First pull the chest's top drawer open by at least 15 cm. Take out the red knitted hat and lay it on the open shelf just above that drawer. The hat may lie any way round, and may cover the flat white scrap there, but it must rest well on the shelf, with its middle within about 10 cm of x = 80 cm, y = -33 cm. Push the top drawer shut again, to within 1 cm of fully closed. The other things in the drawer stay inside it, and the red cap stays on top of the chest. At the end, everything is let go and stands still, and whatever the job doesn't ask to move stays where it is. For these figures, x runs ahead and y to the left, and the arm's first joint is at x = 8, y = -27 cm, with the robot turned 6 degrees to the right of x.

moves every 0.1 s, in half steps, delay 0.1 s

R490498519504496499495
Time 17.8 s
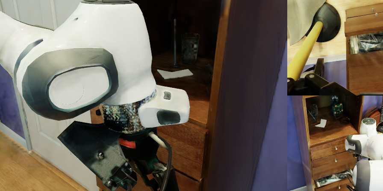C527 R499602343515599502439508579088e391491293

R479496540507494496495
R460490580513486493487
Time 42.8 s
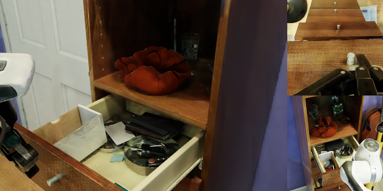C527 R451586343521594526425498566000e342518254

R556514558
R564510573
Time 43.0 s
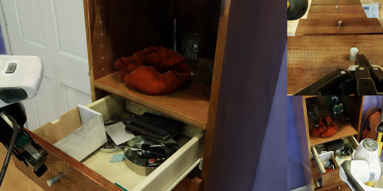C527 R454587346522594526425499566000e345514256

R581508593
R599508613501498496500
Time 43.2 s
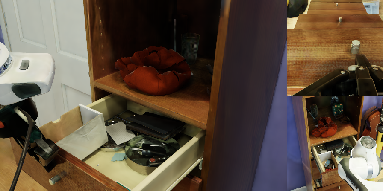C527 R457587350522594526424499565000e351509259

R611508629
R617508638
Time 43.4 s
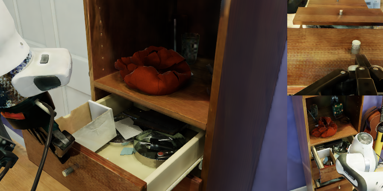C527 R462588356522594526423500564000e358502264

R620508641503502497500
R620508641503504497500
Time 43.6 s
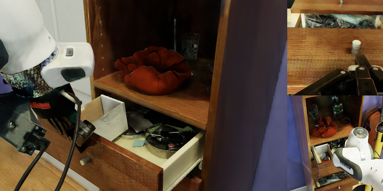C527 R469588364522594527423500564000e368496272

R613508630505504497500
R603508621503504497500
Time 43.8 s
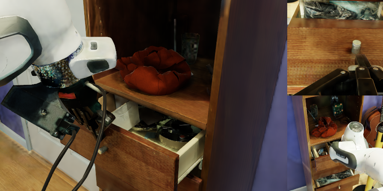C527 R477588373522594527423500564000e377492281

R582508597
R563506577
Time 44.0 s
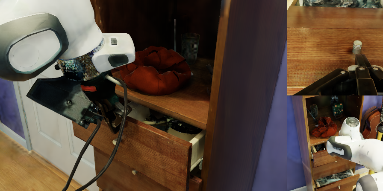C527 R484588381523594527423500564000e385491289

R546502561
R537498550505502497500
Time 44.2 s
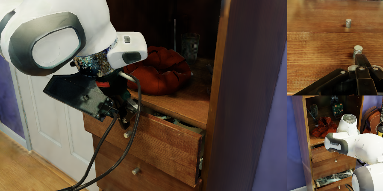C527 R488589386522594526423500564000e390491294

R524496537505502497500
R515496525505502497500
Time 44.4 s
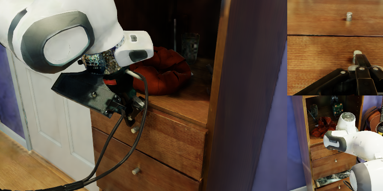C527 R491589388522594527423500564000e393491297

R508496516505502495500
R505496511505502495500
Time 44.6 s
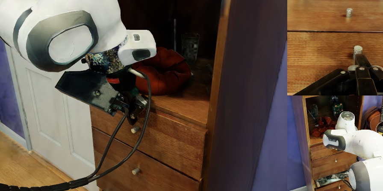C527 R492589390522594527424500564000e394491298

R502496510503502495500
R502498510
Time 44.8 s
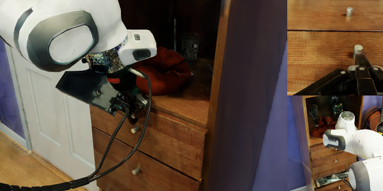C527 R492589390523594527424500564000e394491298

R502498508
R501500504
